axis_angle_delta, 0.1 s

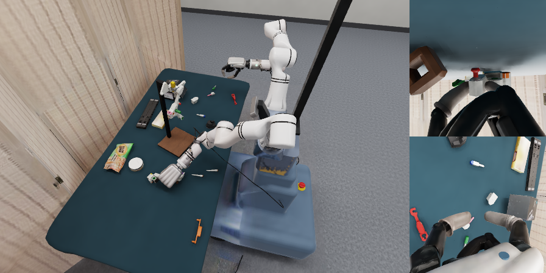R 283 -375 238, 48 30 -82, 85 8 53, 19, tips 14 96 116, 4 117 149, -8 77 94, -25 82 78, -43 76 77. L 504 259 24, 84 -25 -49, 31 95 5, 18, tips 17 96 114, 44 114 140, 34 76 79, 51 74 70, 61 81 51. Camera 133 785 1053, 15 -63 -76, -97 -24 0

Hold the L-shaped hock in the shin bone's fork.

right position: 0.0 0.0 0.0; rotation: -0.79 -0.15 -0.59 0.1; gripper: 2.7; thumb: 0.0 0.0 -0.1; index: 0.0 -0.1 0.0; little: 0.0 0.0 0.0
left position: -0.2 0.0 -0.1; rotation: -0.20 0.98 -0.05 0.4; gripper: 0.0; thumb: 0.0 0.0 0.0
